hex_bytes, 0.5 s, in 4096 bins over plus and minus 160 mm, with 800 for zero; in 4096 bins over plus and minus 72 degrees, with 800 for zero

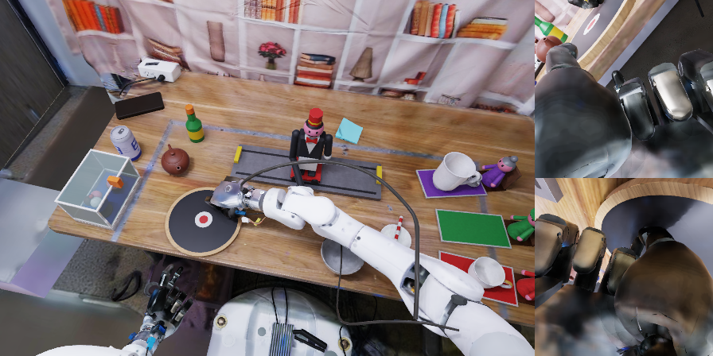R -138 867 452, -41 91 -8, 72 27 -64, 0, tips 48 -164 229, 47 -169 229, 36 -145 142, 59 -145 137, 72 -151 118. L -239 874 278, 42 -26 87, 15 97 21, 54, tips -48 143 226, -48 209 224, -21 160 127, 2 159 126, 18 171 111. Camera 884, 0 84 55, 100 0 0

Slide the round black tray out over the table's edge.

61598E848800800800FFF8037F37F67FF7F380880080080080080080080080080080080080080080080068B800800800800800800800800800800800800800800800
